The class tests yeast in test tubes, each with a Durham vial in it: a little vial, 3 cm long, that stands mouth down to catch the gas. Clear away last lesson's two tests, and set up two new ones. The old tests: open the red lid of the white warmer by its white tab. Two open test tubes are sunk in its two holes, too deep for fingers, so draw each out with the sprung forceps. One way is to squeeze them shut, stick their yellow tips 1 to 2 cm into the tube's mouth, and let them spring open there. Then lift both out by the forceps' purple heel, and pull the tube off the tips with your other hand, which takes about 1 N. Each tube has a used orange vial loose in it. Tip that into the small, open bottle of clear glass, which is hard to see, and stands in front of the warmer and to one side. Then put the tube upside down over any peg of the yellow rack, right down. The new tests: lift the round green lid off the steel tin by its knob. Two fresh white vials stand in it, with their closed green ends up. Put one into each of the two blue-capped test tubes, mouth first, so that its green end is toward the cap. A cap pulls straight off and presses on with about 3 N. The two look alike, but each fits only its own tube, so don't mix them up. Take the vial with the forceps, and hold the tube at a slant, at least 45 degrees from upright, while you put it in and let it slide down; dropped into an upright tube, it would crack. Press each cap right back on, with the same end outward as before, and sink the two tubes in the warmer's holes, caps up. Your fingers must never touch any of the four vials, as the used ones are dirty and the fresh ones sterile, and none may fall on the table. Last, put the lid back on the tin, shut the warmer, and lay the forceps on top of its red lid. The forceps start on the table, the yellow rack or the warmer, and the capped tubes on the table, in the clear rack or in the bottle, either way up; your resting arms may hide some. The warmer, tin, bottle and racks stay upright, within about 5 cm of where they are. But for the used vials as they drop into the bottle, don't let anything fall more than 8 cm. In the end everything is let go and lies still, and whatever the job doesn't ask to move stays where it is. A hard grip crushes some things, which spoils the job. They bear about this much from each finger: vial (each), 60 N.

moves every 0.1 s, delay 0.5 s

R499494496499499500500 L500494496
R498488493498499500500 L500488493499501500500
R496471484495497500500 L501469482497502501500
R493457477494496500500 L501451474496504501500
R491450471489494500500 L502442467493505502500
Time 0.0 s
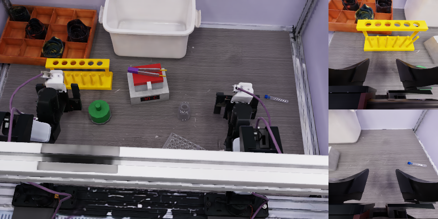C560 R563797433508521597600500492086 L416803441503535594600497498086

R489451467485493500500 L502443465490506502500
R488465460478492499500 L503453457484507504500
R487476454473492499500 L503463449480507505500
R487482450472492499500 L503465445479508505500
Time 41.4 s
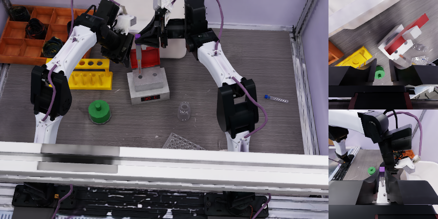C560 R481742452400506502502501600014 L468785461541587526583477450039

R500505502
R500502501
hold
hold
hold
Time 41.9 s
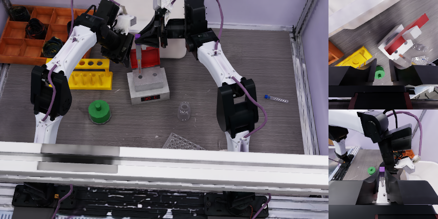C560 R480743452400506502502501600014 L468785461541587526583477450039

R504498502495504500500 L499493492504502497500
R508497505491508499500 L499486484507505494500
R514495508480518498500 L497471467516511488500
R521493509470525497500 L500445458526518481500
R529490509462533497500 L505428459538526476500
R534485505459537498500 L510421467547531474500
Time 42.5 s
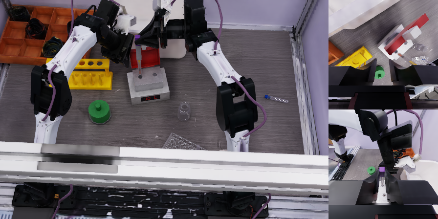C560 R480744453400506502502502600014 L468785461541587527583477450039

R540485503458540499500 L513436477550534478500
R544490502457543500500 L513453481550535483500
R548497500457545502500 L513465487549533487500
R550502498457546503500 L513469490550532490500
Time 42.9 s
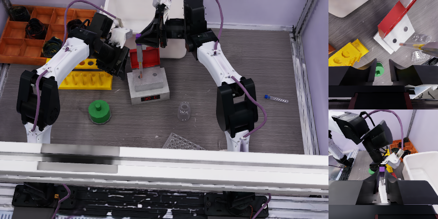C560 R481745456401511513515519597014 L465785448547584527578475442039

R553504494459548504500 L513468491553530491500
R556504492461550505500 L512467491556530492500
R559503488465551506500 L511469491558529493500
R561503485468551506500 L511470491560527494500
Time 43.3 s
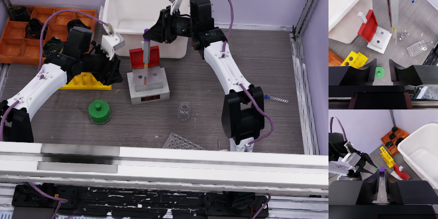C560 R489741457411524540546549574014 L467769437572558539553492416039

R554504486475544505500 L510472491560525495500
R545504488480536504500 L509474490559523496500
R531504492488525503500 L508473489561521496500
R521503495493516502500 L508475488562520496500
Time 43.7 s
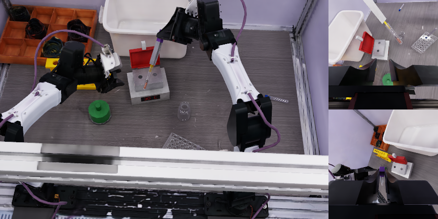C560 R501741456433542561568569527014 L470767433585536537529527408039

R515498497498510502500 L507482488561518496500
R512495497500507502500 L506488489558517496500
R510493497501505502500 L505490488559515496500
R510493497501504501500 L504489486561515496500
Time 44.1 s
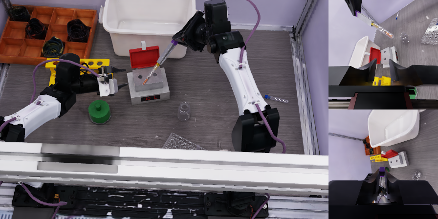C560 R514742453456557569569571484014 L474764431594517529510567427039

R508493498501504501500 L505489483561514495500
R505496499 L506490481560513495500
R502500500 L508491482550510495500
R500503501 L511490484541508495500
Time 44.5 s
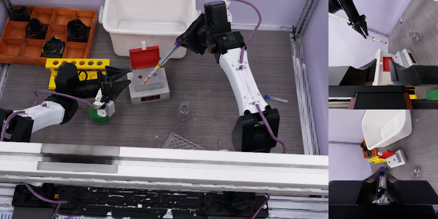C560 R516743453462561569567570475014 L477762429598503517503595469039

R500503502 L513488487529505496500
R500502502 L514488491519503497500
R499502502 L510490494511501498500
R499502501 L505493498506500499500
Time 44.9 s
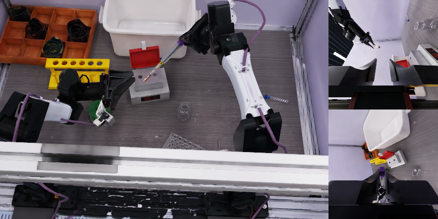C560 R518741452464560572565571474014 L480762427600495503505598519039

R499502501 L501496502504499499500
R499502501 L500496503503498499500
R499502501 L500496503
R499501501 L501497503
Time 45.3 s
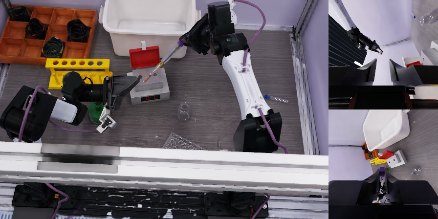C560 R518741452464560572565571473014 L483760424600492494509590543039

R499501501 L500497503
L500498503
L500499502
hold
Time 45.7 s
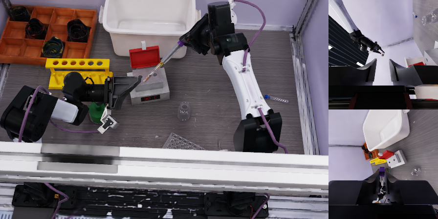C560 R518741452464560572565571473014 L484760423599492493510588546039

hold
hold
hold
hold
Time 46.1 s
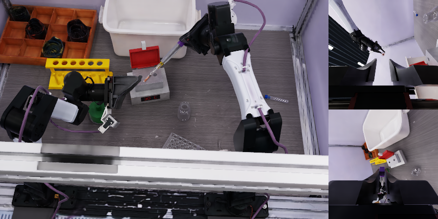C560 R518741452464560572565571473014 L484759424599492494510587547039

hold
hold
hold
hold
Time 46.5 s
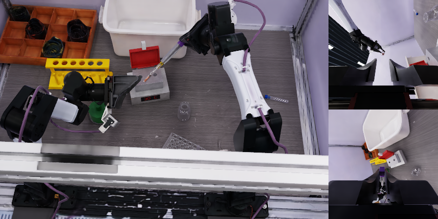C560 R518741452464560572565571473014 L484759424600491495510587548039

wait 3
L504500500499500500495
L507499500499500500495
L512499501499500500495
L514499503499499500495
L513500505499498500495
L510503505498498500495
L508505506498498500495
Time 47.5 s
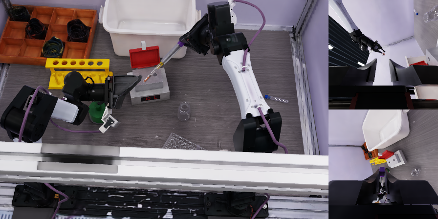C560 R518742452464560571565571473014 L485759424599491495510587548037

L508506506498498500495
L509506505
L508505504
L506505504
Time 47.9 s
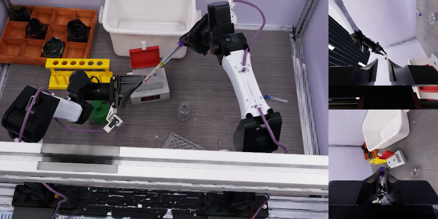C560 R518742452464560571565571473014 L489757423599490494511587548030

L505505504
L503505504
L502506503
L501506503
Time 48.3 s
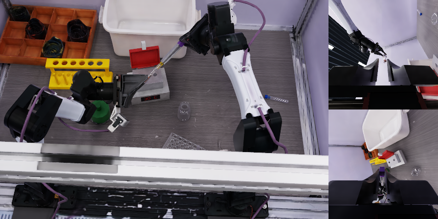C560 R518742452464560571565571473014 L491757424599490494512587548026

L501506503
L501506503
L501506503
L501504502
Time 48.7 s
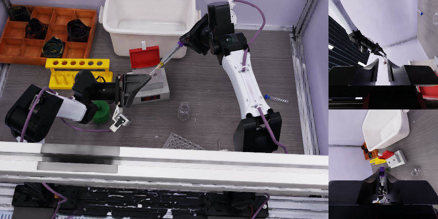C560 R518742452464560571565571473014 L493757424599490495512587548026

hold
hold
hold
hold
hold
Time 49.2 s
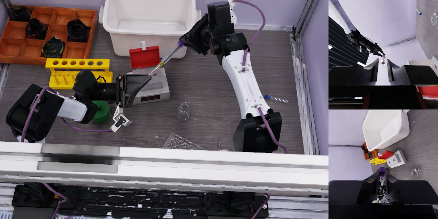C560 R518742452464560571565571473014 L493758425599490496511588547026

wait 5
L500500499500500500495
L500499499500500500495
L499499500500500500495
L499499500500500500495
L499499500500500500495
L499500500500500500495
L499500500500500500495
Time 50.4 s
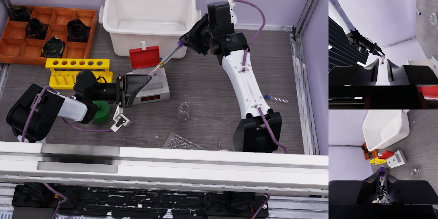C560 R518742452464560571565571473014 L493758425599490496510588547023

L499500500500500500495
L500500499500500500495
L500500499500500500495
L500500499500500500495
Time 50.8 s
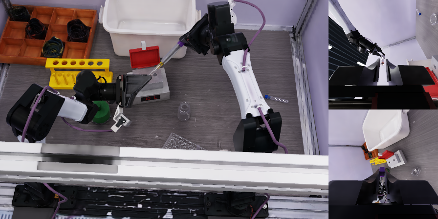C560 R518742452464560571565571473014 L493758425599490496510588547017

L499500500500500500495
L499500500500500500495
L500499499500500500508
hold
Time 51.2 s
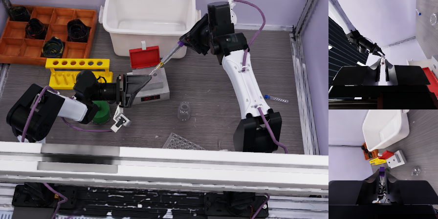C560 R518742452464560571565571473014 L493758425599490496510588547011

R502498502 L499500499
R504497504 L496500500
R508494508 L495502498
R512492510 L495503495
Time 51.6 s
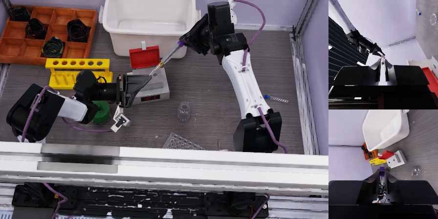C560 R518742452464560571565571473014 L493758425599490496510588547011

R513492509 L494503494
R514493508 L493505493
R511495506 L493506492
R508498505 L493504493
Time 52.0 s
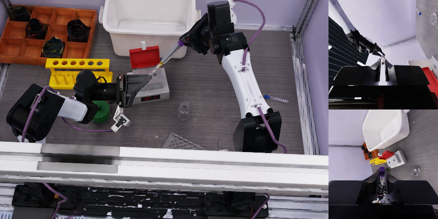C560 R518742452464560571565571473014 L493758425599490496510588547011

R505503502498497500500 L492501494
R503507499496497500500 L492500494
R503508498496497499500 L492500494
R503506499496497499500 L492499494
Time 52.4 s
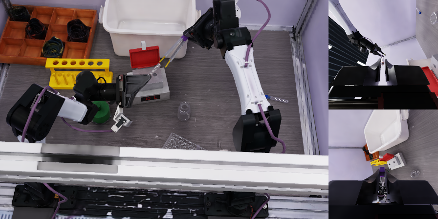C560 R522738456465559573564572473014 L493759425599490497510588547011

R502507497496497499500 L493498494
R501508496495497500500 L493498495
R500511494495497500500 L493497495
R499510493495497500500 L493497495
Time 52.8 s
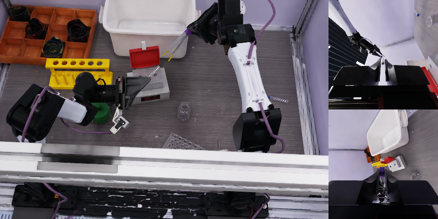C560 R524736459465557575564573474014 L492760424600491497510588546011

R498510493495497499500 L495497496
R499510494495497499500 L497496496
R499509495496497499500 L499497498
R499507496497498500500
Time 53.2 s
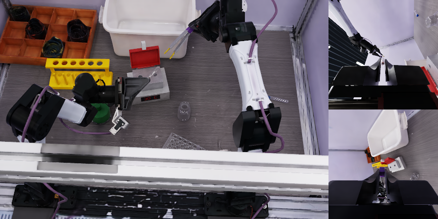C560 R525735460465556575564573475014 L492761424600491497510588546011

R500503497
R500501499
hold
hold
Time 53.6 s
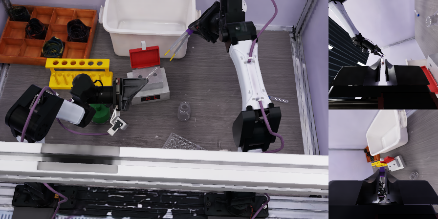C560 R525736459464558573564572474014 L490760423599490495511587547011

hold
hold
R503511503497503500490 L504508499498500501490
R506521505493505501490 L507514497497501502490
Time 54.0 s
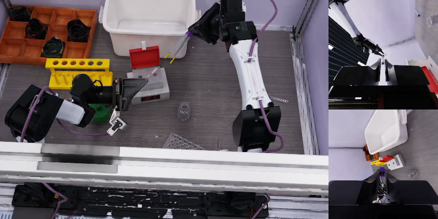C560 R525737458463560571565571474014 L490760422599490495511587547011

R512548508483511501490 L514532494493503505490
R519574511473516502490 L521549492490505507490
R525597509464521502490 L528568491487507510490
R529607503459524501490 L531576489486508511490
R532607493458526500490 L530571489488508510490
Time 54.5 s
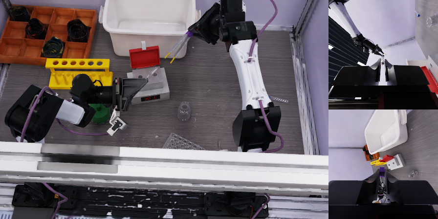C560 R525737458463560571565571473014 L490760422599490495511588547010

R532601485459528499490 L529564490491508509490
R533597476460529497490 L525546493495507506490
R533596469459529496490 L520534496498506505490
R532591463460528494490 L514520497499504503490
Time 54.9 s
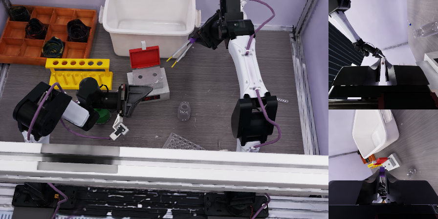C560 R529755462470573561560564452014 L495772421600496491507593537010

R531586459461526493490 L511513497500503502490
R524568462469521493490 L509510497501503501490
R517552468477515494490 L508510496501503501490
R511536475485510495490 L508510497
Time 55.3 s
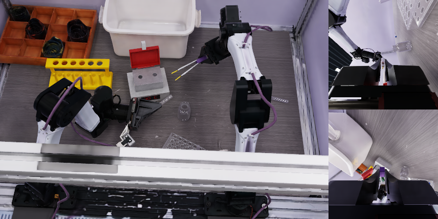C560 R538784461481592535544540420014 L501791418599503485500597524010

R507527482490506496490 L508509497
R505522485492504496490 L506508497
R505520488493503496490 L504505497
R505516488494503496490 L501502498
